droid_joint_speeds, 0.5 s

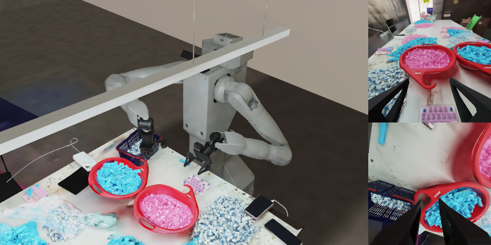R joints -89 -33 92 105 1 -39 88, 511 3 177, 0 -1 -100, 83 56 -1, 36. L joints -20 39 -1 -147 54 41 -45, 442 254 188, 93 1 -36, 0 -100 -3, 89. Torso joints -431. Base. Head 0 55. Camera 1412 1083 1344, -61 -56 -56, -67 74 0

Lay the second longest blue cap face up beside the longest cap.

[-0.05, 0.01, 0.05, -0.29, -0.07, 0.13, -0.05, 0.59, 0.00, 0.00, 0.00, 0.00, 0.00, 0.00, 0.00, 0.01, 0.000, 0.001, 0.000, 0.000, 0.00, 0.00]
